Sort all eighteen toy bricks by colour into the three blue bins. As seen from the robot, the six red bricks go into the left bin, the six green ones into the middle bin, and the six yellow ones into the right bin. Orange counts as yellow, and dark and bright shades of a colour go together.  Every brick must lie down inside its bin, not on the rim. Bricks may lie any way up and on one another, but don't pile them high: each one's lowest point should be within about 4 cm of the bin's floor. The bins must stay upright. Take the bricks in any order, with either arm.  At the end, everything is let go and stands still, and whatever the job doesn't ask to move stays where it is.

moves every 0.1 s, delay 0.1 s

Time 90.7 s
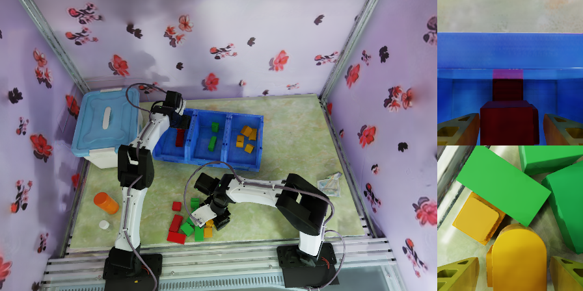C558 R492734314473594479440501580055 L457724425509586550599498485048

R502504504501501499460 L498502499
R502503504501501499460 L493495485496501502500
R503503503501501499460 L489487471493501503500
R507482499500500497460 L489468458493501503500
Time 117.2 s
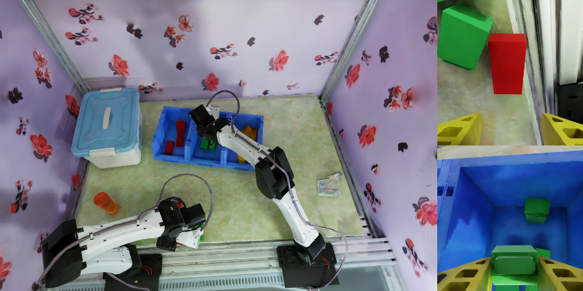C558 R490712407491576564599516495031 L455721297479598504481500402045

R502518516505502496490 L506524508501502498500
R504531520503502496490 L504520506501502499500
R504544520500501496490 L505512506
R505547519499500496490 L506507506
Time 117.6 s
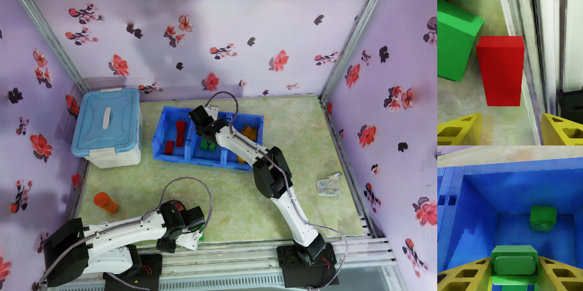C558 R488718410491575566599516495031 L454727297478598503481499402045

R507538517 L507505507
R506529516 L507505507
R503518512501499499490 L506505507
R502515508 L506504506
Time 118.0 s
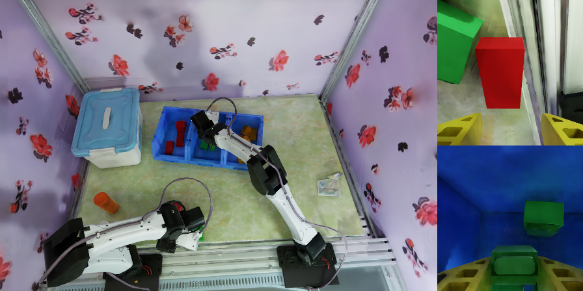C558 R490728414494575566599514493031 L455727297479598503480499402045

R500510504500499498514 L507514509502501497500
R499506501500499498507 L507524510503501496500
R499506501500499498506 L501522507502500498500
R501508500 L497515503501500500500
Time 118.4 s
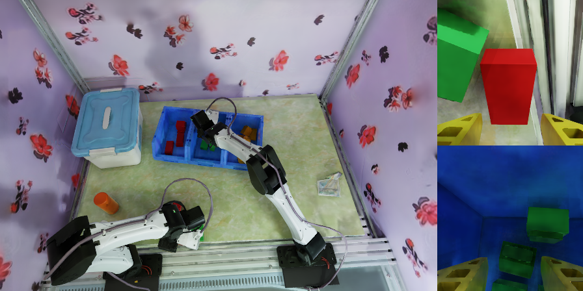C558 R489727415493574567599515494038 L454733298480598503480499402045

R504501485497500496500 L500506503501501500460
R506493471495500494500 L501502501501501500460
R509476457495501493500 L501501501500501500469
R510454445496502493500 L501501501500501500469
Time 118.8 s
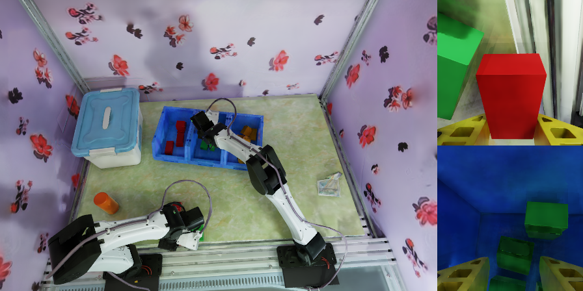C558 R490729411495577564599512494038 L454734298480598503480499402031

R507432449499500495500 L493480498499501503469
R507422458501498496500 L485458495498500506490
R514437457498493495500 L485435500499497505490
R518456451493487493500 L487419506501495502490
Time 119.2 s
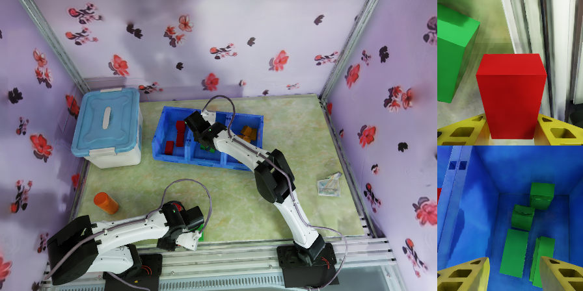C558 R487707398491576565599513498038 L454726299479598503480499402031

R522471439493481493500 L489420523502485499490
R523480429493477493500 L488426537503477498490
R525490417493475493500 L493439557504467493490
R521492415494474494500 L500450568504462489490
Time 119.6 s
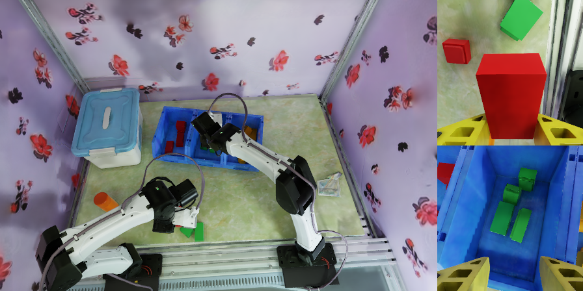C558 R497699380486581558599507514038 L454702313488599506505507400031

R516497413493474493500 L506468581505459484490
R512502413492474492500 L513479588506457480490
R501507415493475493500 L515492590505456479490
R495514414492476492500 L517498593506455478490
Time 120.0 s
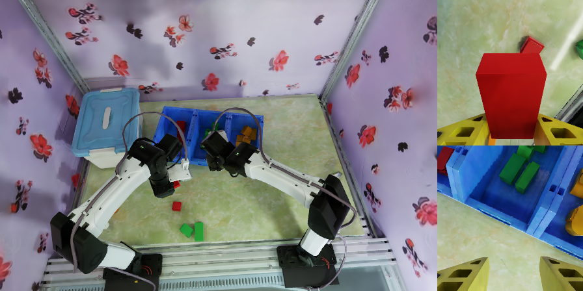C558 R500696355476583550593504537038 L452696340497600507549508413031

R479520419495477496504 L515510595504454477490
R466526423497477499500 L513517596504453477490
R457541425497478498505 L511529591499452479490
R448551428498479499500 L509536586496452480490
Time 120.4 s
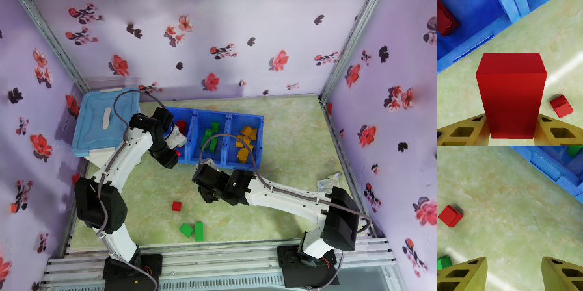C558 R490703328467586539579502561042 L451705368508599508583498445031

R450555433498479497500 L506533573496459484490
R458559437498480495500 L502527562498467487490
R472540457499486496500 L504509540501478491490
R480523473500491499500 L507497524503487493490
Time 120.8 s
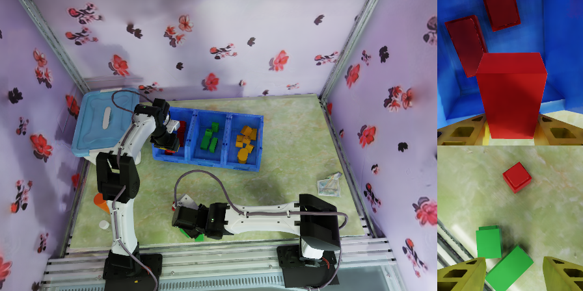C558 R474718306462588529563501578044 L449718386514599507596488477031

R491515488500495499500 L509491513503493494490
R496513496500498498500 L509491510503496495490
R499510499 L508492509503497496490
R500508499 L507493508502497496490
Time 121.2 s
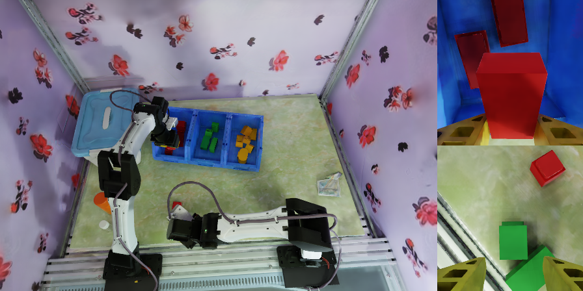C558 R472721304462588528561500580044 L449717388516598509597486481031

R501505499 L506495506502498497490
R500504499 L505498504
R501504499 L503502501
R501504499 L501502501
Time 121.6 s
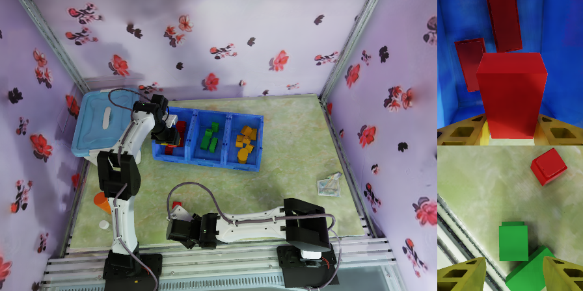C558 R472722304462588528561500580044 L450715389518598511597484483031

R501504499 L500502501
R501503499
R501502499
hold
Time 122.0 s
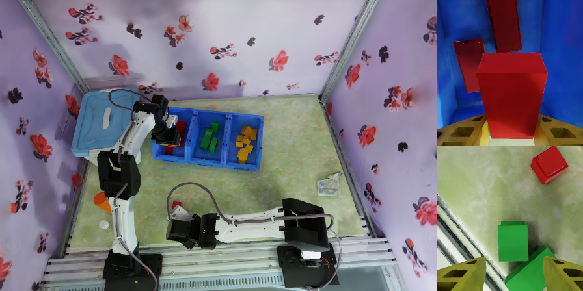C558 R472722304463588528561500580044 L451715389519598511597483483031

hold
hold
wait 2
R503523503499499497500 L502511501
R505544506499498495500 L504522502
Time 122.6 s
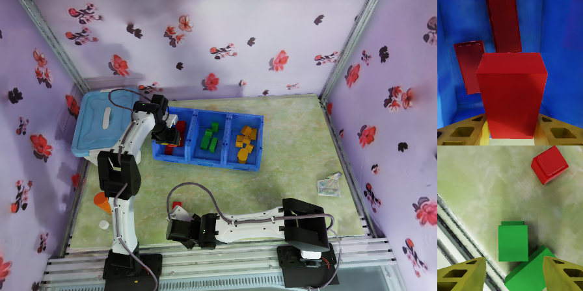C558 R471723304463588528560500580044 L451715390519598512597483483031

R498535507499499497500 L506533502
R493515506499499500500 L508541501
R491496506500501504500 L509537499
R491490506500501505500 L508530499499500500490
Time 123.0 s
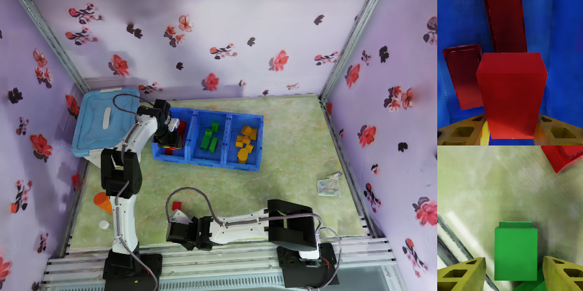C558 R470732304465590527558498582044 L452726390519598510597483483031

R494492505500501504500 L505519498499500501490
R496493505 L503512498499499501490
R497494505 L501505499499499500514
R498494505 L499499502500499500507
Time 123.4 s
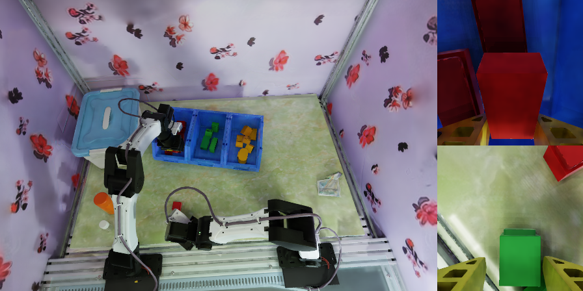C558 R469731304464589527558498581044 L453730391519598510597483482032

R494500507 L499499502500499500506
R490506508500501503500 L500499502
R491509507 L500498501
R497514504499500499500 L500498502
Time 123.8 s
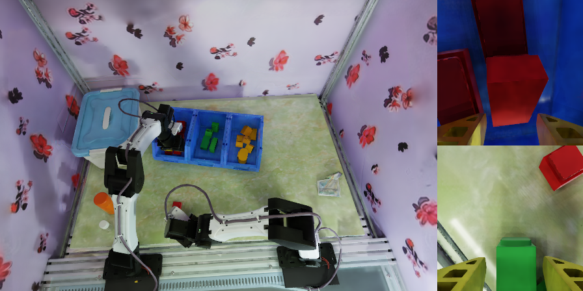C558 R467731306461588528559500581044 L453730390519598510597483482038

R500511500499500498460 L500498502
R501507498499499498460 L500498502
R501505498500499499470 L500498501
R501505498500499499470
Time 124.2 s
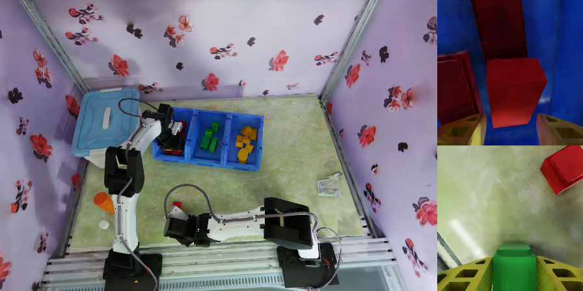C558 R467732307462588528559500581031 L453730391519598510597483483038

R512491498499500495470
R523476497498500490490
R527455501497504490490 L494484489497500501500
R528436507497508492490 L489468479494500502500
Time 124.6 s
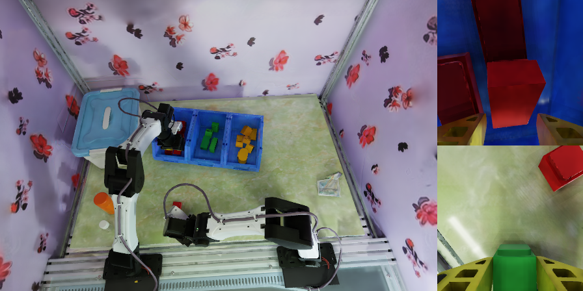C558 R469729307467590527559498581031 L453729391519598510597483483038

R531435526496520496490 L482453471498499503500
R537445542496531497490 L476441467503499503500
R547476561496541494490 L469435459513498504500
R552498572497545491490 L465434455521497505500
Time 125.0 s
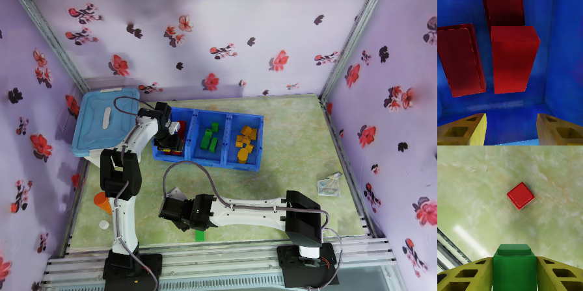C558 R471709319469590531576503565031 L450719383518598509597484485038

R554508577499547491490 L472452442522496506500
R554514578500548491490 L481468438522496506500
R552514575502545492490 L490486435521494506500
R548509574504543493490 L497496436520492506500
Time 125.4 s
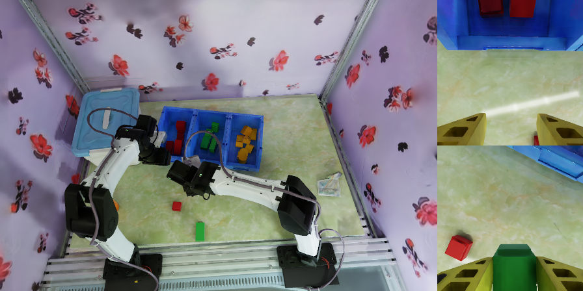C558 R482709347488591540597503523031 L443709358512597523599491487038

R538508572503531492490 L507507440522489504505
R531509570501521491490 L512514444523485503505
R522515563497511491490 L518529445515488503505
R517519557495504492490 L521539446508491503500
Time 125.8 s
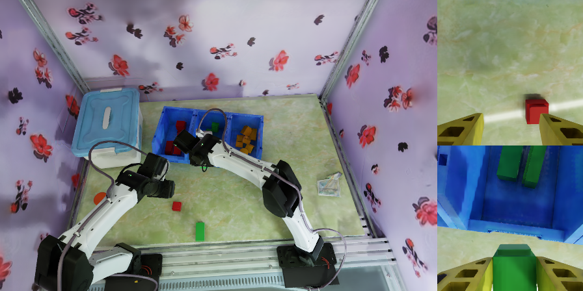C558 R487709375498589545600505495031 L451716332507594534599498487043

R508517543497501495490 L516528466506495501500
R501513531499500498490 L512513482507498500500
R499519512499499498490 L505497502509496498500
R497525502499499498490 L501494508510496498500
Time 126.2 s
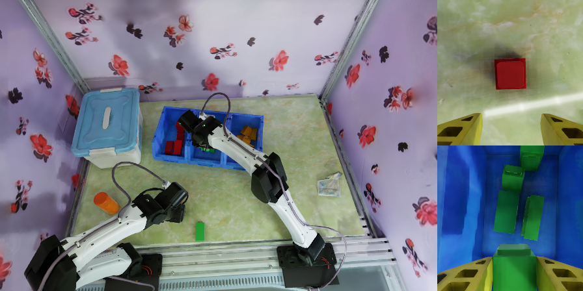C558 R487711391498588548599507492031 L457724321505594533599500485044

R499526496497498497490 L497495507508497499500
R500523495497499497490 L496496507507498499500
R500516495498499497490 L496496506507498499500
R501516495498499497490 L496496505507498499500
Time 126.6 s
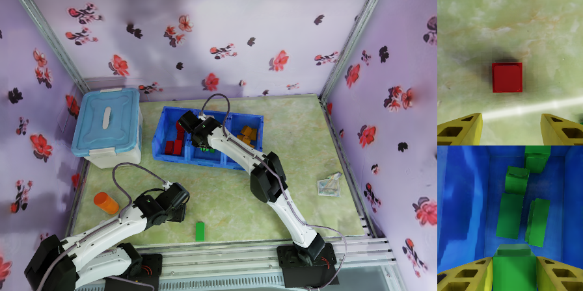C558 R486713391497587549599507492031 L457723322505594535599499487044

R502516494497499496490 L496497504506499500500
R503515493497499496490 L497498503504499500500
R502512494497500497490 L498500502
R502511495497500497490
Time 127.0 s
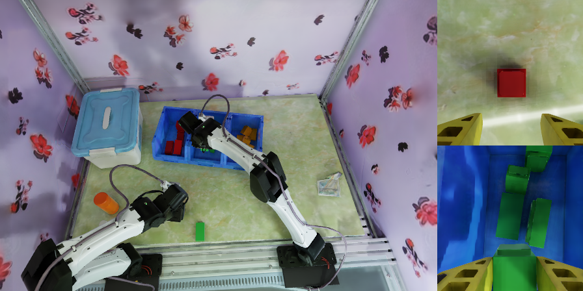C558 R487716391498588548600506493031 L456723323505592540599500488044

R500507496
R500505496
R501502497
R502500498
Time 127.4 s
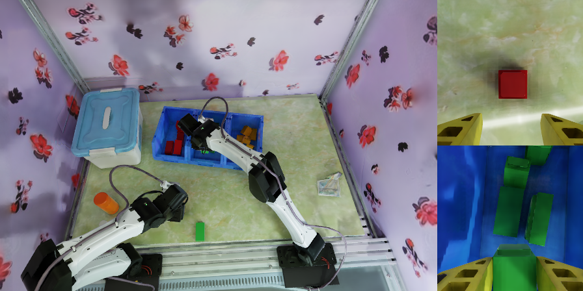C558 R486718390499589546600505493031 L456723323505591540599500488044

R503499499
R502499500
R502498501
R501498502
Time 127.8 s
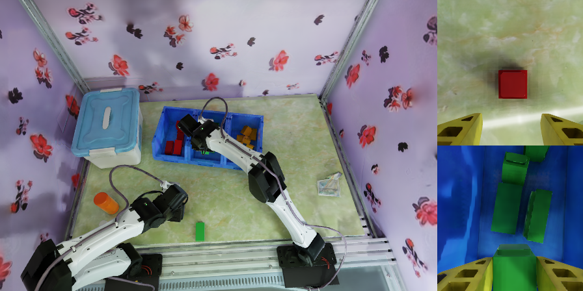C558 R487718389500589545600503493031 L456723323505591540599500488044

R500498502
R500497503
R500497502
R500498502
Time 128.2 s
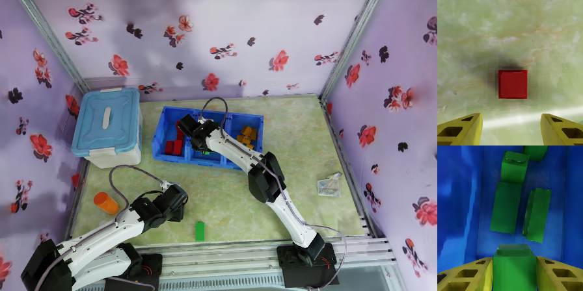C558 R487718389500589546600503493031 L456723323505591540599500488044

hold
hold
R492496507505500507490 L506510509501501499500
R484492513509500513490 L512520518502501497500
R486504509508500511490 L508524514500501499500
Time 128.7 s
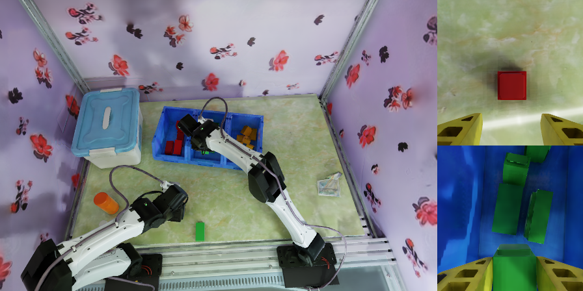C558 R486721390499589546600504493031 L457725324505591541599499489044

R489505504506500509490 L501522508498501501500
R491505501505499507490 L502511503
R492507499503499506490 L503506502
R494501499503499505490 L503505501499503500500
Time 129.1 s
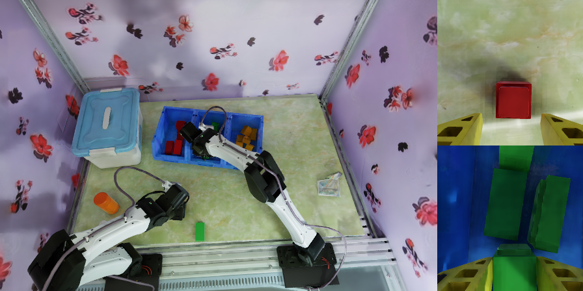C558 R486731389499589546600504493031 L457729326504591541600499490044

R494495499503499505490 L502505500498503501500
R496492499502500504514 L501505499498503501500
R501493496500500502507 L501505499498502501500
R501493496500500502506 L505511507500502499500
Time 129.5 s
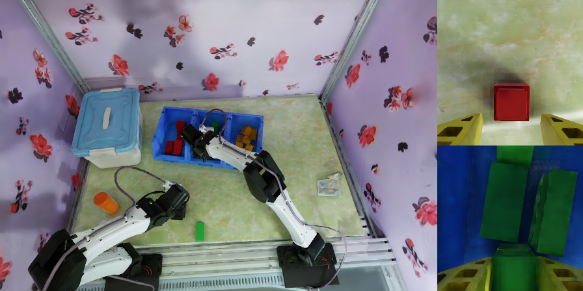C558 R486732390499588547600505493040 L457730326505591541599500489044

R501493496 L509517515502502497500
R504477485499500501500 L504518511500501499500
R506461474498500499500 L501513505499500500500
R507437467500500500500 L502504502500501500460
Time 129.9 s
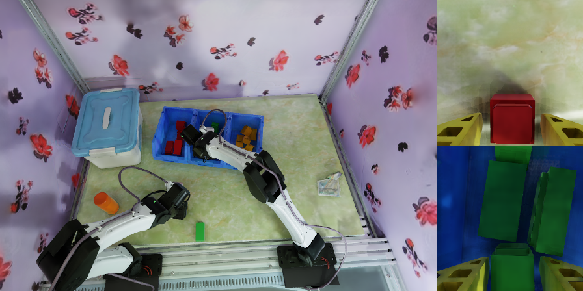C558 R487732388500589545600504492038 L457735328504592539599500489044

R504416465503499502500 L502501500501501500460
R513415461505499503500 L501501499500501500470
R524424456505499502500 L500501499500501500470
R537444446506500502500 L495484494497501503470
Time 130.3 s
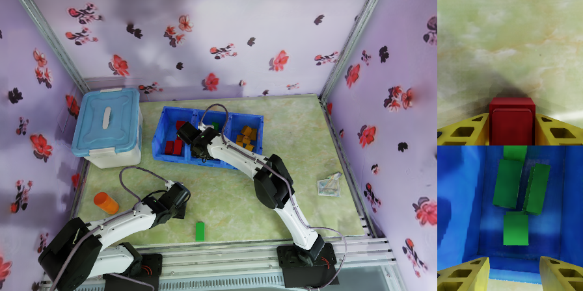C558 R488710377496588547600508495038 L457735329505592540599500488031

R541459439507501502500 L489468489494501505490
R539475430506502502500 L493443500494503503490
R530480430507502503500 L498424515497506500490
R522488427505503502500 L501427540498507499490
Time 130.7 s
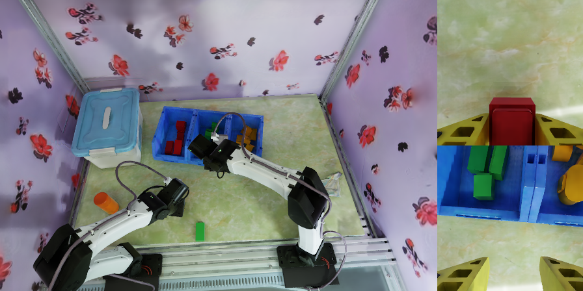C558 R502703354498588547600505496038 L457722332505592538599500487031

R518494425503504500500 L500439554496508500490
R503508426501504499500 L499459567495507501490
R492521426500505499500 L500472573495506501490
R474531426499505500506 L500486573496506500490
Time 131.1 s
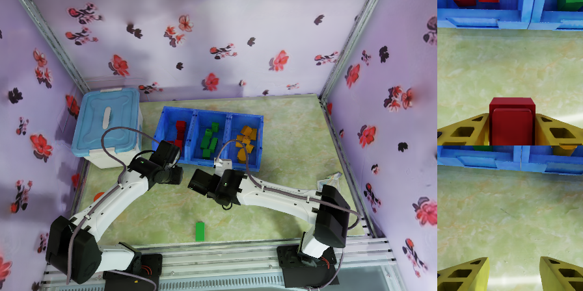C558 R500704329494588548600507499038 L456705356507592539599498487031

R462538427499505500506 L501493574497506500490
R459543434500503498505 L499500573496505500490
R457537442501501499500 L498504572495504501490
R472525463502500499500 L496509570496503501490
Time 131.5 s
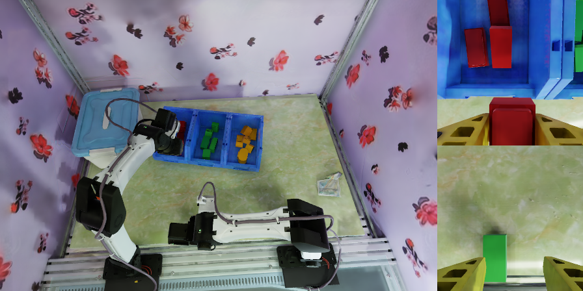C558 R486719303496589545600503503045 L454705384507592538599498485031

R486517479503500498500 L495513568497502501490
R499510494503501497500 L500510560503502499490
R503506502503502497500 L505505554509502497490
R504502504503501498500 L505514524504502498490
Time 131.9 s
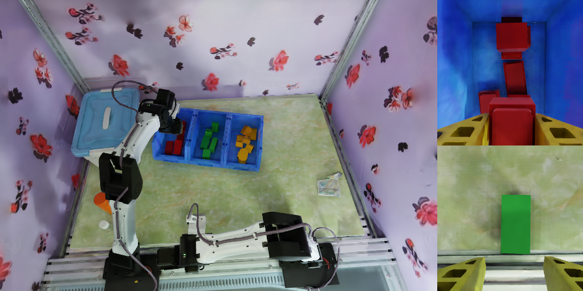C558 R482725296497589545600501504045 L452710406507592539599499485031

R504499505503501498500 L505521508501502498490
R504498505503501499500 L503518500
R504498504503500499500 L502517498498501499490
R505498504503500498500 L503505501
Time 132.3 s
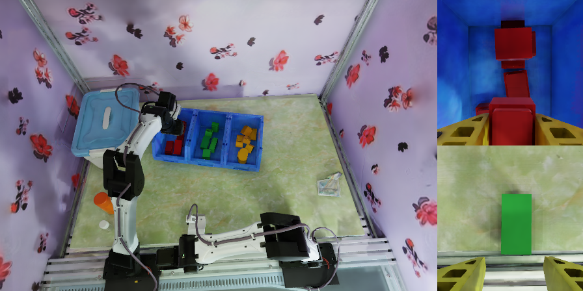C558 R481725296497589545600501504045 L452716406507592538599499484031

R505498504503500498500 L504499505
R505498504 L503500504
R505499503 L503500503
R505499502 L503500503
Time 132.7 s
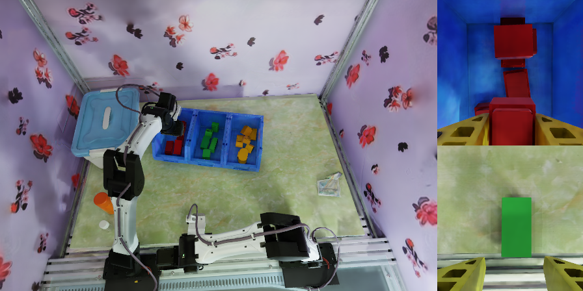C558 R481724297497588546600501504045 L452716407507592539599499484031

R504500501 L503500502
R504500500 L502500502
R503500500 L501501502
R502500500
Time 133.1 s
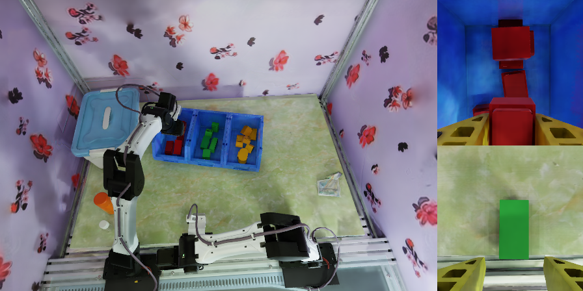C558 R482724297498588547600500504045 L453716407509591540599498483031

hold
hold
hold
hold
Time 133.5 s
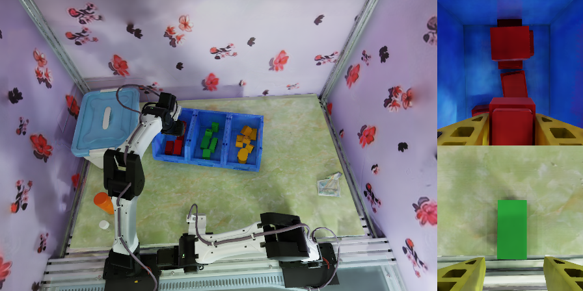C558 R483724297499588547600499504045 L453716407509592539599498483031

L500498501
L500498501
R498515507 L499499504500499504490
R497530514500501501500 L497501507501498508490
R497529514 L501512514502499507490
R497523513500501501500 L504525517501499505490
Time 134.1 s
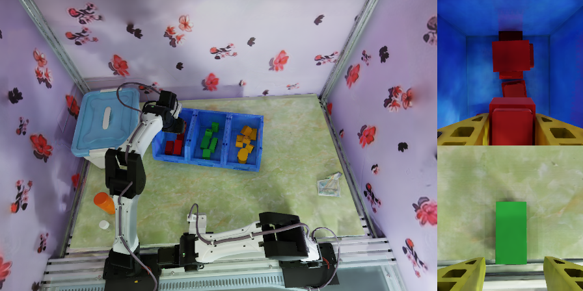C558 R484729300501588547600498502045 L453716411507590542599500484031

R493510507 L505531515500500504490
R492504503500499503500 L505529513500500504490
R494504502 L503517507500500504490
R495504502 L503505506502500503490
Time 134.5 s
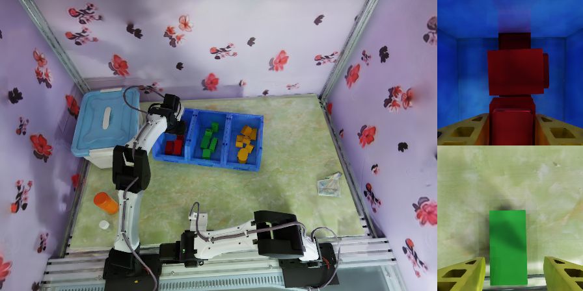C558 R483731301501588547600499501045 L453727414506592539599501484031

R494504502 L501500502501500502514
R495504502 L500501498500499501507
R493512507500499502500 L500502496499500501505
R492518512500499503500 L500502496
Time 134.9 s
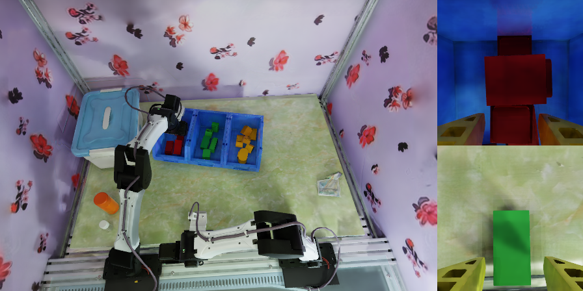C558 R482731301499588547600500501045 L453727415506592540599501484038

R498519511500500501500 L498488485497499503500
R503515508500500499500 L496474473495499505500
R501507501500499499460 L491453456494499505500
R500503498500498500460 L487432443495499504500
